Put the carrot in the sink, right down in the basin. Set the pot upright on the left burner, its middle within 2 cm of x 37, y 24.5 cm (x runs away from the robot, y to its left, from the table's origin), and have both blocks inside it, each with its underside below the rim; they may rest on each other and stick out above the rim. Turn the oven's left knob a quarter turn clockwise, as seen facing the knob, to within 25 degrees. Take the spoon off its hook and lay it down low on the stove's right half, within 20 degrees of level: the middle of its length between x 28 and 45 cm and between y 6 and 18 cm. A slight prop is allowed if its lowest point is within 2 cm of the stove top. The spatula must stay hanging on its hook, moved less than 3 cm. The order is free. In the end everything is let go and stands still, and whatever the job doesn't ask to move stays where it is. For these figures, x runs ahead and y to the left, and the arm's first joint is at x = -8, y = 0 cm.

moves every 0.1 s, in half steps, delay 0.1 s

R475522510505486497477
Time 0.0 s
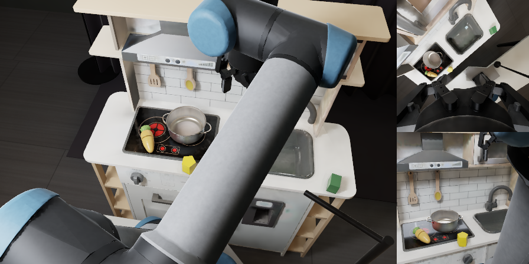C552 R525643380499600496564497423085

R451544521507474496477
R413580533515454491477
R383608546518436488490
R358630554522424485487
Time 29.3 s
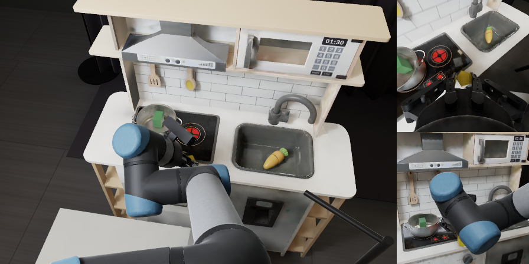C552 R497710387541583538568500427036

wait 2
R491482496498498500490
R480460491
R469452500496490501490
R462450511496484501490
R449444538491470504490
R437442560488458505490
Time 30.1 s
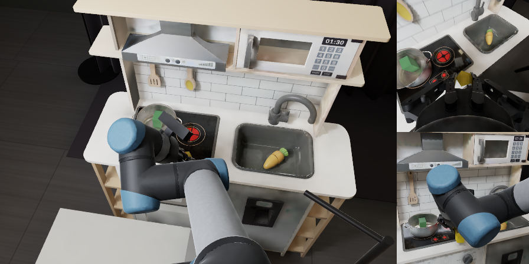C552 R494704388539583539570500429036

R423434583486446507490
R410430601484436506490
R399438612482426508490
R391450621481420510490
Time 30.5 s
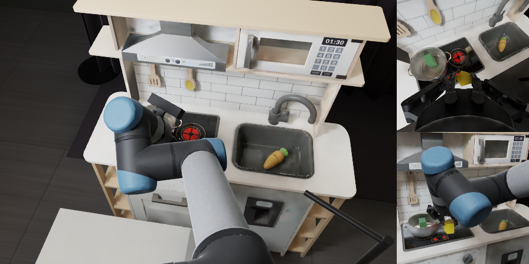C552 R485697397529586542583499445036

R397468612481422510490
R406482600483428508490
R433492569486448505490
R458500545491466504490
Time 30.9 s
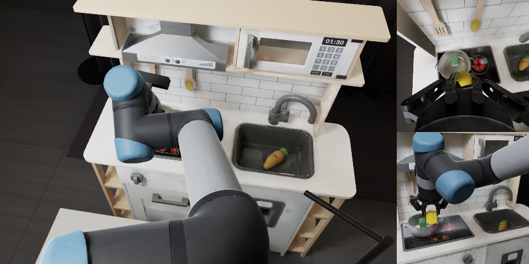C552 R473691410512590542596500473036

R478502523494482500490
R489504512496492501490
R495504503
R498504501
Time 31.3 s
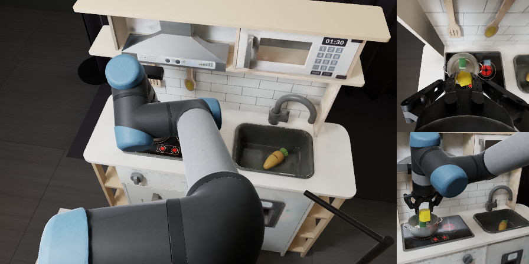C552 R469691415506591541599500484036

R500504500
hold
hold
hold
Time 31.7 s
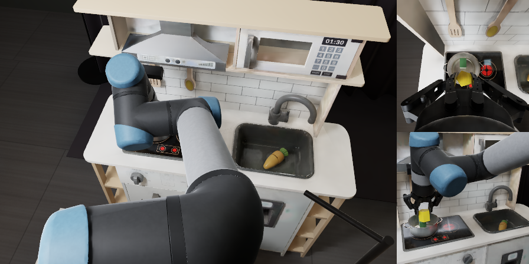C552 R469691415506592540599500484036

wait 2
R500520515
R503540530
R503564530
R502580525
R502586517
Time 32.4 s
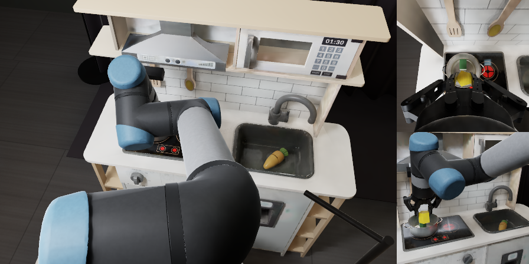C552 R469695417506592540599500484036

R502584509
R501564504500498500514
R500544502500498500514
R500526500500498500514
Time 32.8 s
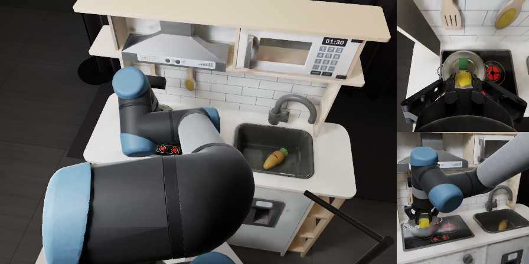C552 R469705419506592540599500484036

R500514500502500500514
R500508498502500500514
R499504498
hold
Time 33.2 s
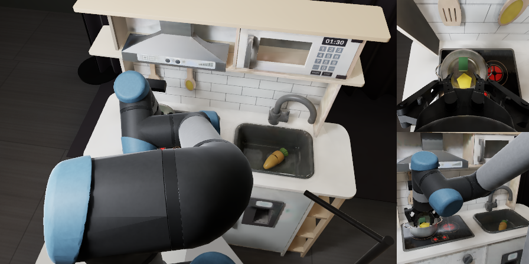C552 R469707419506591540599500484049

hold
hold
hold
hold
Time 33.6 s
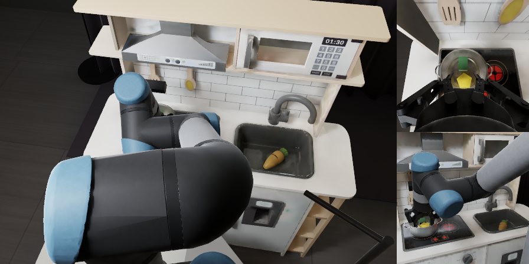C552 R469707419506591540599500484049

hold
R499464496
R498430491502500499500
R505414495511502497486
R513410499520504495486
R524422512534506490486
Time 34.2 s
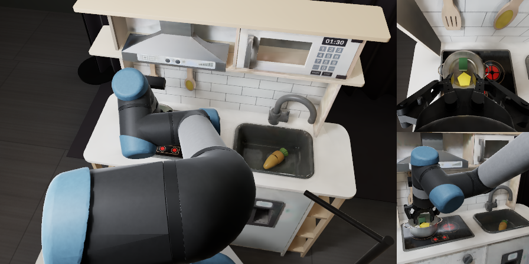C552 R469702418507591542599500484049

R534436521545510487490
R547442535563514481494
R559442544578516477500
R570438551591520474500
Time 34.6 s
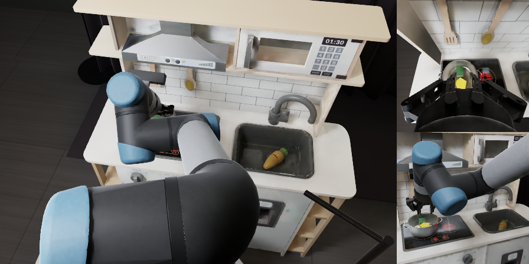C552 R473694421513582556598498480035

R577434555600522472500
R581432554604522471500
R582432552607524470500
R579436547601522470500
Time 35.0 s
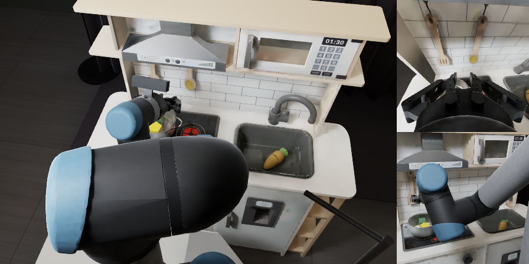C552 R481686428526553581596497472035

R574442542596522473500
R559456529574516478500
R543470517552512484500
R529484507531508491500
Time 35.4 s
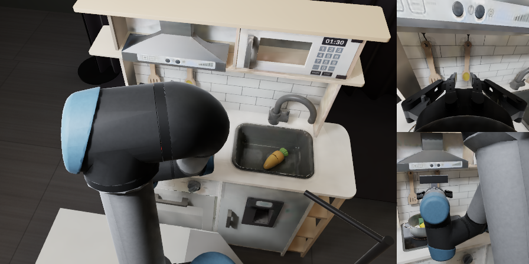C552 R488679434536518592593499464035

R515492504516506496500
R510496502509504498500
R508498502
R505498503
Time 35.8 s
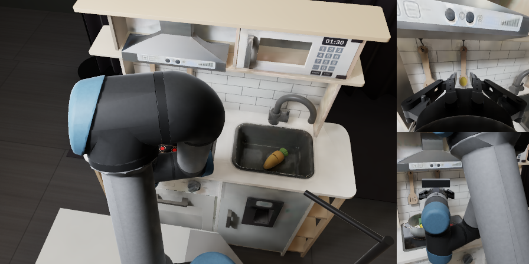C552 R491678434538508592592500461035

R503500503
hold
hold
hold
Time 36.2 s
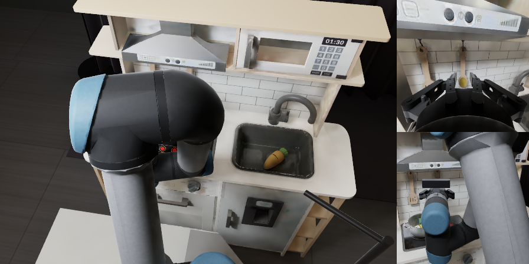C552 R491678435539507592592500461035

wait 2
R509502523
R519504548
R525506564
R529506573
R524506560
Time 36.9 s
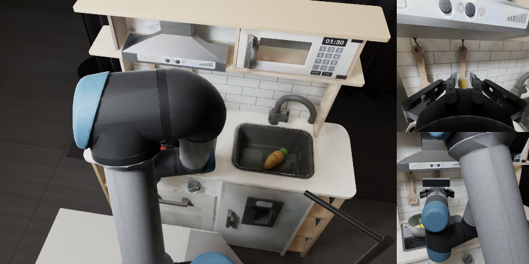C552 R493678439539506592592500461035

R517504546
R511504528498498500465
R506502516498498500465
R502502509498498500465
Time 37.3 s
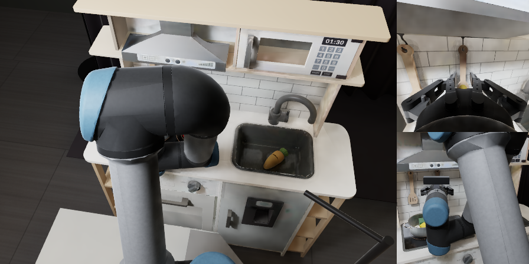C552 R496678445539507592592500461035

R501502504
R500502502500500500475
R500500502500500500485
R500500500500500500485
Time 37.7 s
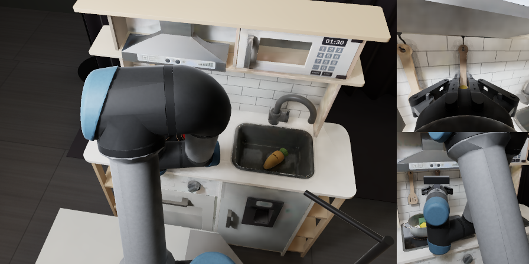C552 R496678446539507592592500461015

R499500498493500502485
R498498493488500505490
R494496484475500510490
R490494475465500514490
R488492468456500518490
R483492463451500521490
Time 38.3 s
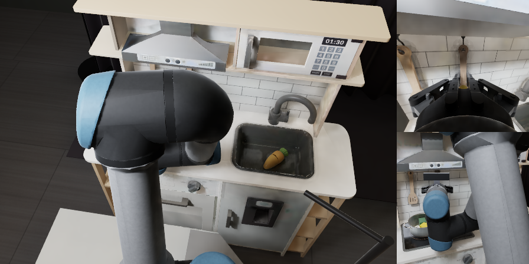C552 R496678445538516591592500461015

R482488458454500519490
R480486456458500518490
R480484456472500513490
R480482456481500510490
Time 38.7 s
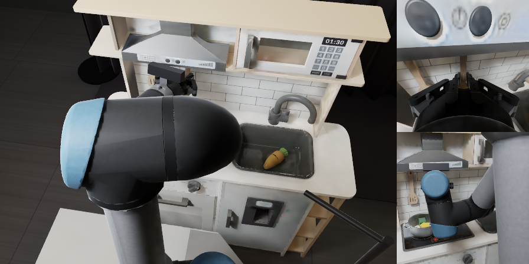C552 R494677441536536586592499461015

R486484467490500506490
R489488477
R491492485
R494496490
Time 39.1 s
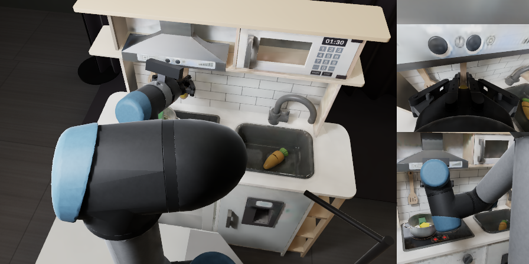C552 R492675437535542583592500461015

R496498493
R497500495
hold
hold
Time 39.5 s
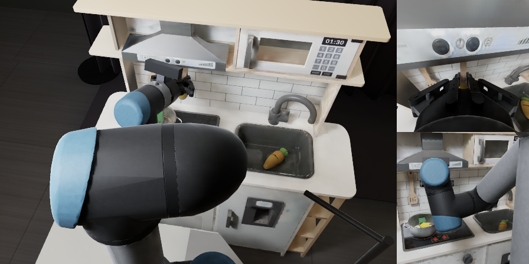C552 R492675436535543583592500461015

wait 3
R493506480500502502490
R487512455497504503490
R489524446489508512490
R496534441481512518490
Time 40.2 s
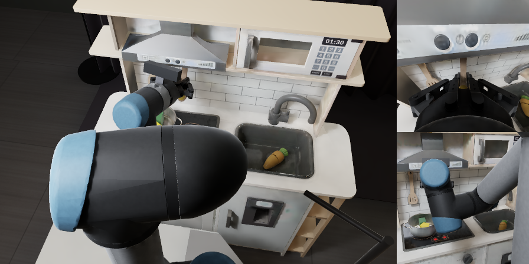C552 R491676434535543583592501461015

R507556432467522531490
R516572422457530540490
R521588408446536550490
R524598399440542557490
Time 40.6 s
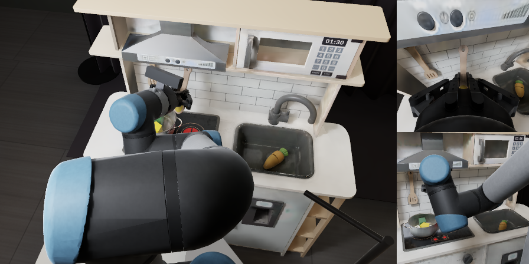C552 R491681426536556575588506454015

R526600397436544558490
R526598399433544559490
R526590414431544561490
R525582428426544564490
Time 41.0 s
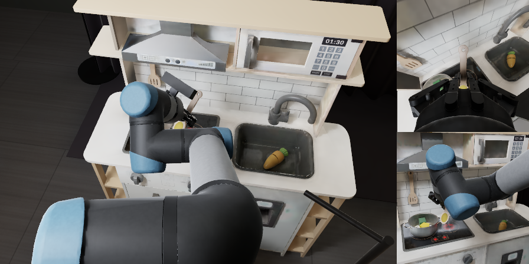C552 R494694414530581551577511437015

R525574442425544566490
R526566455423544565490
R523558469434538557490
R520552478442532547490
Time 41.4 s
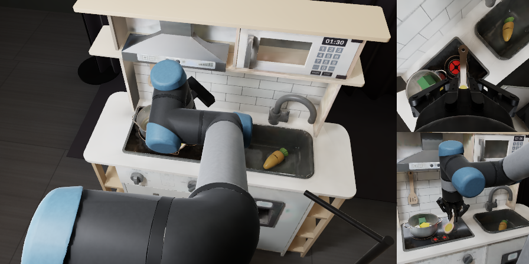C552 R497704407513597519562507422015

R514554487461522533490
R510556492474514522490
R507544498486508513531
R504532499492504506531
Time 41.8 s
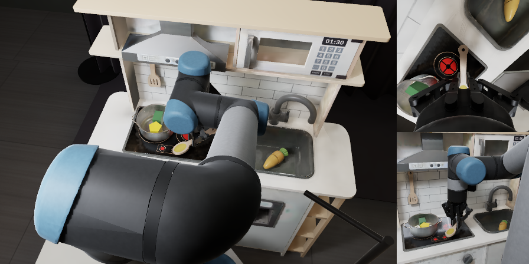C552 R499711405497600499552500415015

R502518499497502503531
R502510500498502501531
R502506500500502502527
R502504500500500500511
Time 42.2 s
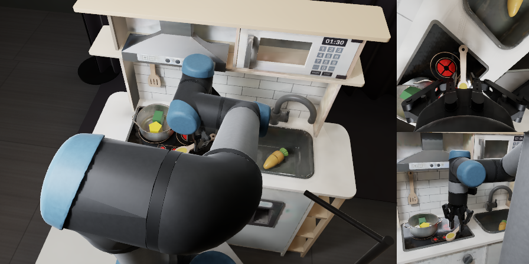C552 R499713405496600497552500415040

hold
hold
hold
hold
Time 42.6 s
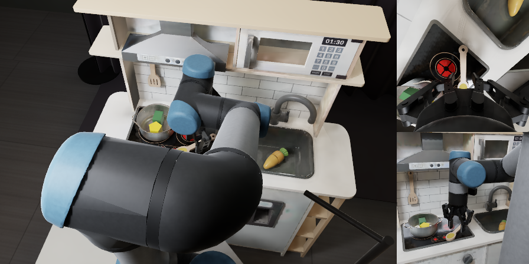C552 R499713405496600497552500414046

hold
R498470491
R494442484499498498500
R483440469499492489516
R472446456501484482516
R449468431501470465516
R432486410502458453516
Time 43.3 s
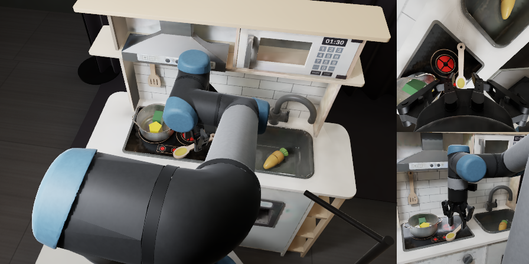C552 R497707401501600497555497417055

R410504390501446438507
R397514377500436426500
R389522377502430418500
R386528380503426414500
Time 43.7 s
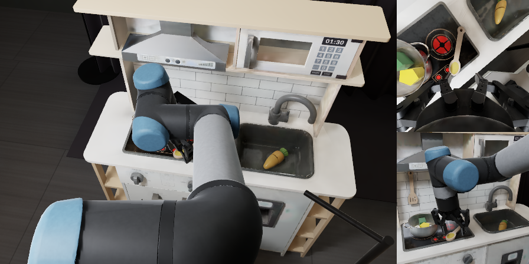C552 R488708389523597499568483429062

R397530403504430420500
R406530424504436429500
R415534445503440433500
R419538461502444436500
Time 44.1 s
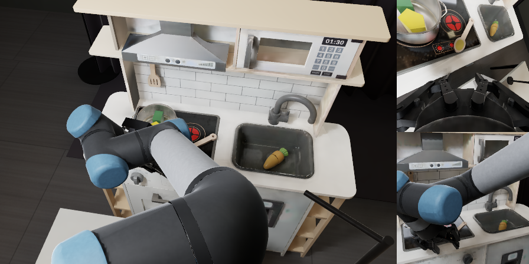C552 R476712377553584511576458450062

R415550478499438430500
R407560493501434424500
R400570510501428418500
R396578521501424414500
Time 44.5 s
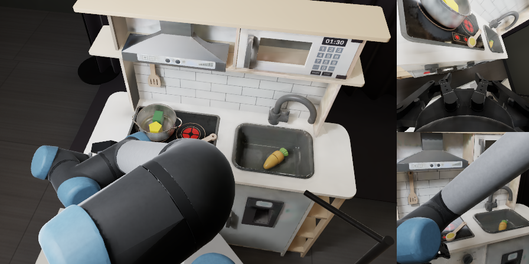C552 R466718374570566526571437469062

R397578529501426416500
R403578533500430419500
R430568538500444436500
R459558541500456451500
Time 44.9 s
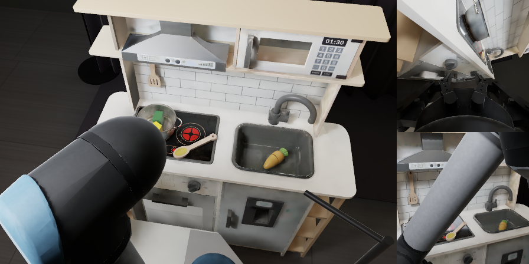C552 R455727377578540549551415487062

R492546546500472469500
R519536546501482482500
R525524538501490490500
R526516529501496496500
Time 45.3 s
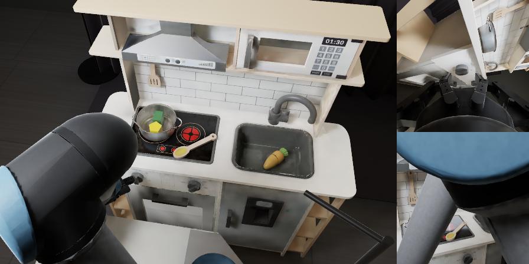C552 R453733382575527560538408494062

R518508519
R512504511
R507502506
hold
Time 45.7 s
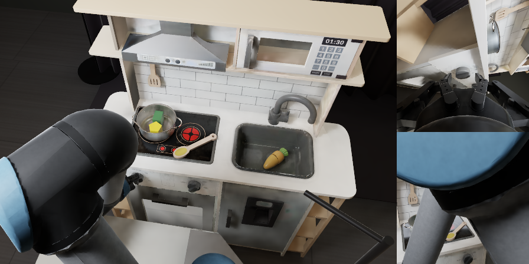C552 R455734385575526561537407494062

hold
hold
hold
hold
